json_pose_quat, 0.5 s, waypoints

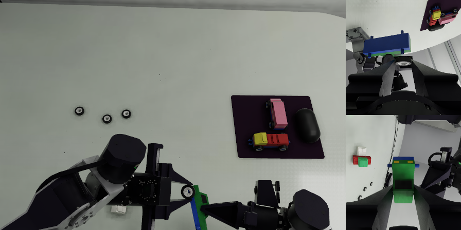R 160 -51 211, 14 99 -8, -24 11 96, 31. L 180 -7 260, 15 -79 -60, 97 -1 26, 27. Camera 23 16 885, 46 2 -89, 5 -100 1
{"right": {"position": [0.160, -0.051, 0.211], "rotation": [0.134, -0.044, 0.734, 0.664], "gripper": 0.031}, "left": {"position": [0.180, -0.007, 0.260], "rotation": [0.386, 0.675, 0.587, -0.227], "gripper": 0.027}}

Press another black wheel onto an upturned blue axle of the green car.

{"right": {"gripper": 0.017}, "left": {"position": [0.181, -0.009, 0.255], "rotation": [0.377, 0.674, 0.593, -0.227], "gripper": 0.014}}
